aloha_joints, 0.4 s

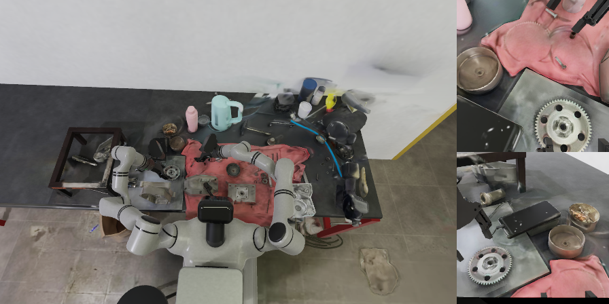R joints 77 96 -139 -57 -80 -36 152, 463 121 86, 27 66 -71, 93 -36 2, 52. L joints -29 -85 73 83 117 107 -130, 363 291 69, 17 -31 -93, -86 -51 1, 61. Camera -149 -36 1264, 47 0 -88, 3 -100 2
[-0.506, -1.486, 1.269, 1.450, 2.044, 1.863, -2.277, 0.98, 1.336, 1.667, -2.429, -0.988, -1.389, -0.631, 2.646, 0.84]

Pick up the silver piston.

[-0.783, -1.480, 1.305, 1.114, 1.950, 1.846, -2.008, 1.00, 1.173, 1.594, -2.212, -0.764, -1.155, -0.951, 2.042, 0.99]
